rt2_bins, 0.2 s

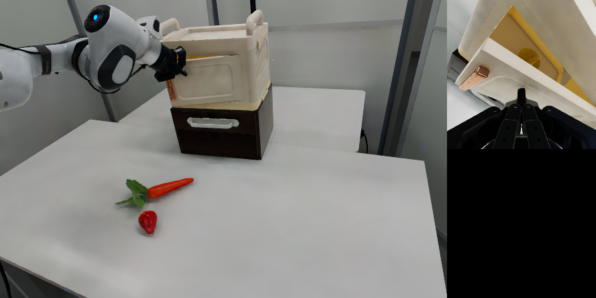R 831 71 373, 77 6 -63, 54 -58 61, 0. Camera 130 -555 667, 68 49 -55, 52 -85 -13

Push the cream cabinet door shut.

0 137 135 128 119 123 130 255
